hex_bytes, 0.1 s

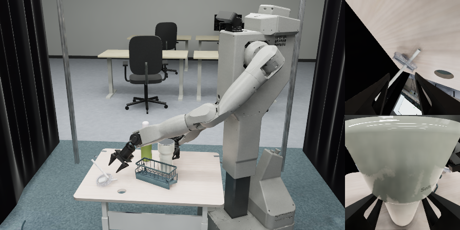R -36 913 1777, -31 8 -95, -95 0 31, 80. L -332 923 1664, -63 76 -16, 72 50 -48, 58. Camera 1012, 0 34 94, 100 0 0

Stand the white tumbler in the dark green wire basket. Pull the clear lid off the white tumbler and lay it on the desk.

8008008008008008009247EF7EF73E8168487935A2
